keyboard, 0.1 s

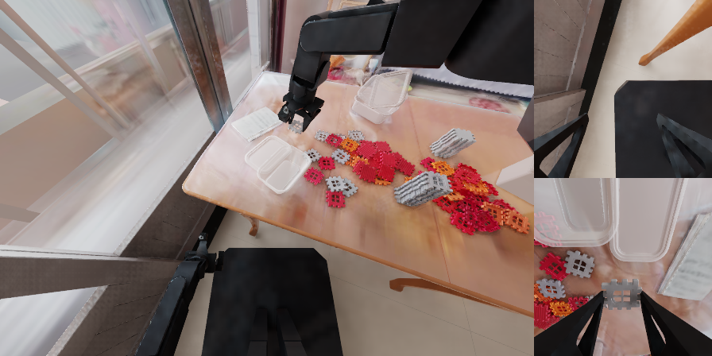R 103 341 404, -1 100 0, -77 -1 64, 52. L -241 716 33, 0 95 30, 100 0 -1, 99. Base. Camera 422, 0 86 50, 100 0 0

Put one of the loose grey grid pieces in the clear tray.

R> a5 s14 x7
